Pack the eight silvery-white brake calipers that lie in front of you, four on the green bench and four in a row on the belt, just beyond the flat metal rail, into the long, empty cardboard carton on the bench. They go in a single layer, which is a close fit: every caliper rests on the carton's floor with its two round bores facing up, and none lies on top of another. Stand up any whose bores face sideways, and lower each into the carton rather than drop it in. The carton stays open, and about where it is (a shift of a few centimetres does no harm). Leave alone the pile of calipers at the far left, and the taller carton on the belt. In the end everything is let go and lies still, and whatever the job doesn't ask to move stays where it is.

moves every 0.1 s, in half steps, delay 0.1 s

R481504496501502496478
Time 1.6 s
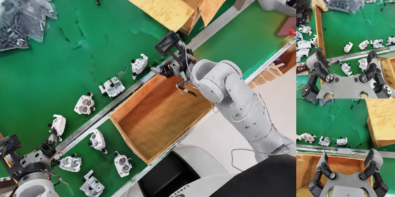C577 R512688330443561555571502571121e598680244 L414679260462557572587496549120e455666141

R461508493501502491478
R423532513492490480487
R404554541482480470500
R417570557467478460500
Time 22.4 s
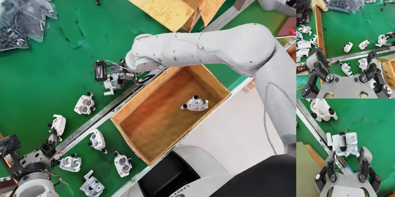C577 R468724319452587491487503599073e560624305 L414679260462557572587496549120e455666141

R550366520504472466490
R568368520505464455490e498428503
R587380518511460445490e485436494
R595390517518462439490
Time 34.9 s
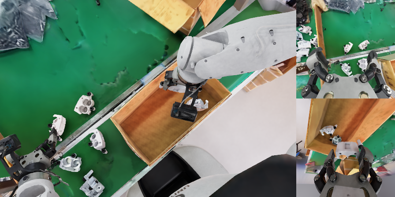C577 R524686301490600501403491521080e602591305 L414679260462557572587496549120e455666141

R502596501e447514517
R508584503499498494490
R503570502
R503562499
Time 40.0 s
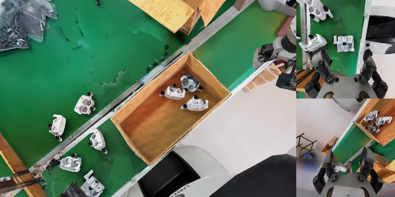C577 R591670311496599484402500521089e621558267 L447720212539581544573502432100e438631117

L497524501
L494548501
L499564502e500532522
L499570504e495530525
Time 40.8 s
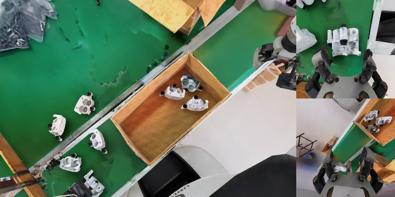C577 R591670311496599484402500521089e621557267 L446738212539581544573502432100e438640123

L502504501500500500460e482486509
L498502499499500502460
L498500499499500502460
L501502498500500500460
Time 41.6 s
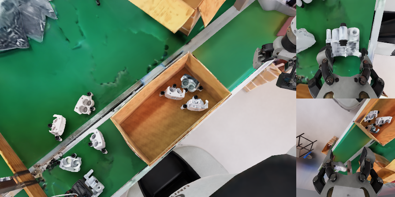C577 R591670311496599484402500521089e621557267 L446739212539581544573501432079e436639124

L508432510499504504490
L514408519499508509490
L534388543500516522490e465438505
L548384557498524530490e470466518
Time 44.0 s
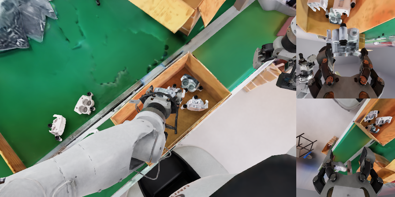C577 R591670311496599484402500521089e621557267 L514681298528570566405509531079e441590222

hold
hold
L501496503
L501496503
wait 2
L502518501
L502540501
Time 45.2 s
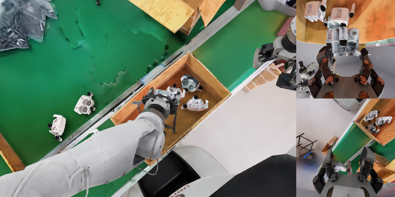C577 R591670311496599484402500521089e621557267 L514696299528570565406508532079e445600226

L501572496
L501564496
L501560496
L501560496
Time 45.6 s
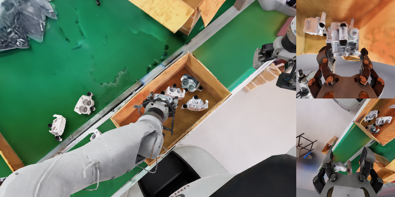C577 R591670311496599484402500521089e621557267 L514709299528570565406508532079e448610228

L501558496
L501556496
L504546498
L506538499
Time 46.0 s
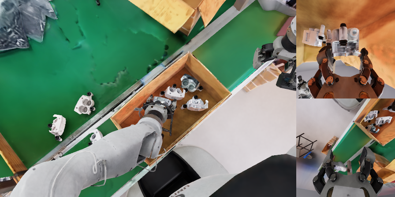C577 R591670311496599484402500521089e621557267 L514720299528571565406508532079e451617228

L514528505
L519522508
L515512503
L506506499
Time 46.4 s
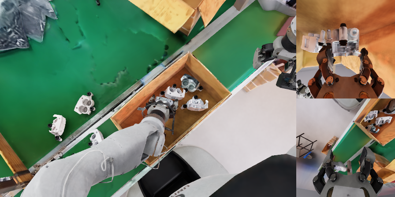C577 R591670311496599484402500521089e621557267 L517725300528571565406508532079e454622229

hold
L501502498
L502502497
L502502497e495508497
Le495508497
hold
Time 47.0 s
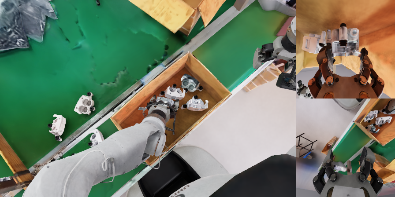C577 R591670311496599484402500521089e621557267 L517725300528571565406508532079e454622229

hold
hold
L498500499499500502514
L498500499499500502510
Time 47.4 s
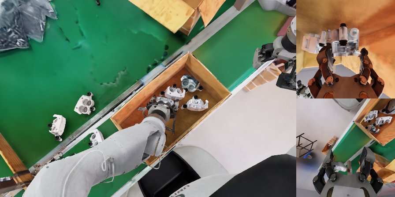C577 R591670311496599484402500521089e621557267 L517725300528571565406508532080e454623229

L500500500500502500508
hold
hold
hold
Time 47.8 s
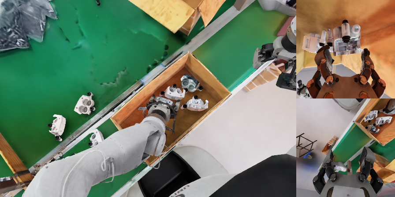C577 R591670311496599484402500521089e621557267 L517725300528571565406508533088e454622229

L497482501
L497460501
L500430500
L502414497497500501500
L497408491493500500500
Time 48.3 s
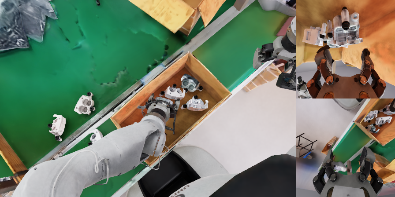C577 R591670311496599484402500521089e621557267 L516716300527572564406508532088e451615228

L491408484488502499500
L470402472480496501500
L456392465474490502500
L421406467471470504500
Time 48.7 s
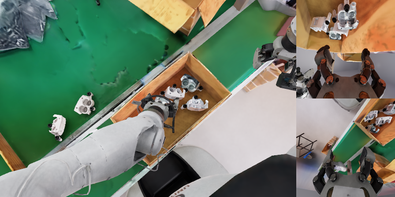C577 R591670311496599484402500521089e621557267 L512698294525580554405512528088e444599225

L391424471468450505500
L372456478472438502500
L365480485476434500500
L360502481478434497500
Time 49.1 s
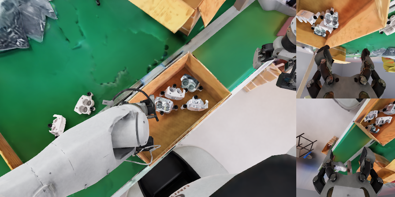C577 R591670311496599484402500521089e621557267 L488686287505592539401511487088e436587216

L359508486485436494500
L359520483488440492500e463504458
L360526481492442490500e470502460
L354534480497442498510
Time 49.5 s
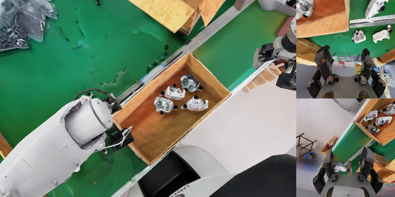C577 R591670311496599484402500521089e621557267 L460689283495596528418512444088e427589207

L357544479497442501510
L369560475492440504507
L371568476486436510500e505538521
L390580483475436512500e540542566
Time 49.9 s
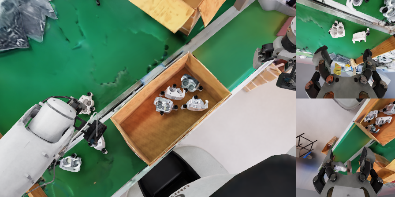C577 R591670311496599484402500521089e621557267 L431699278483597518451508413098e424596203

L395584491466438518500
L435574499474460513500
L458554505485480511500e572542569
L481530499492492504500
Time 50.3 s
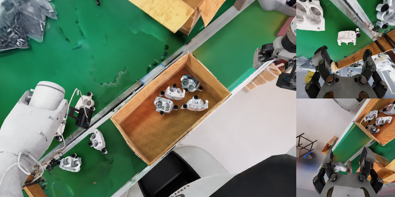C577 R591670311496599484402500521089e621557267 L415714276474596491485487402098e435604218

L489508502
L496500502
hold
hold
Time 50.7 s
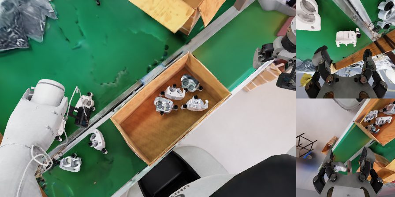C577 R591670311496599484402500521089e621557267 L413716276473595489487485402098e439607222

hold
L498526499
L493550495
L497556491
L498550492e523530513
L501532496e521514515
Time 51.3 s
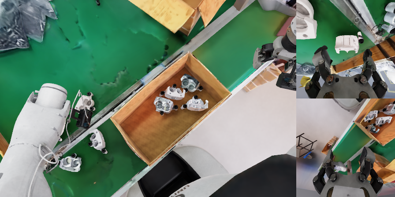C577 R591670311496599484402500521089e621557267 L413725275473596489487485402098e441613223

L493514495
L496504499502500501460
L500502500500500500460
L501500498500500500460e510494507
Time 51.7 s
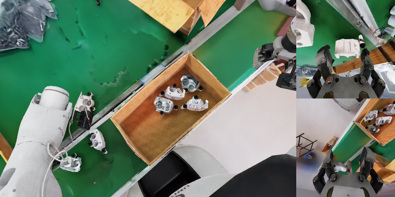C577 R591670311496599484402500521089e621557267 L412728275472596489487485402083e444615225

L500500500500500500460e510492507
L498498499499502502460
L498498499500500500460
hold
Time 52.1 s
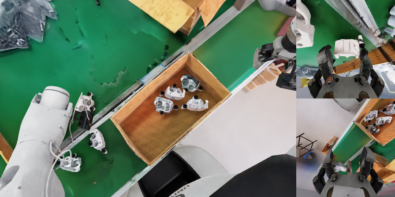C577 R591670311496599484402500521089e621557267 L412728275472595489487485402080e445614225

hold
hold
hold
hold
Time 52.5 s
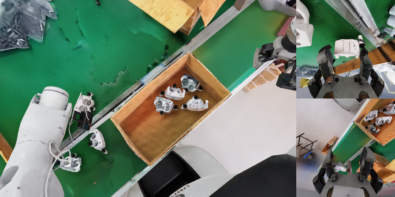C577 R591670311496599484402500521089e621557267 L412728274473596489487485402080e444613225

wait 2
L502478501
L502456501
L524420497513500506490
L552398492524502511490
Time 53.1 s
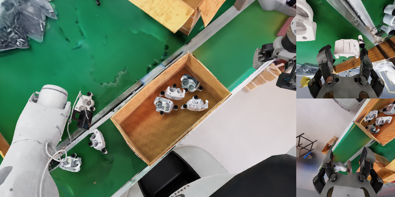C577 R591670311496599484402500521089e621557267 L413722275471595491488487402080e444606225

L593392489524504514490e503358478
L612396489526502518490e531378487
L620406488519500522490
L626414490512496521490
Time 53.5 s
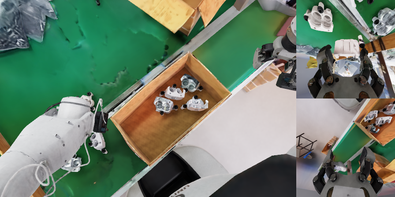C577 R591670311496599484402500521089e621557267 L431701273459591508490504401080e445582221

L635422498504494515490
L634426503499490512490e567476522
L639438510493488503490e555498523
L647450512488488492490
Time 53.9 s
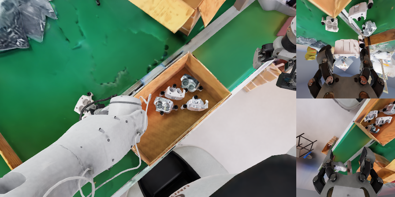C577 R591670311496599484402500521089e621557267 L457686270449586504498504400080e458574225

L644466517486492478490
L637478519484496467490e516530519
L600496518488498468490e490538515
L574512512493502468490
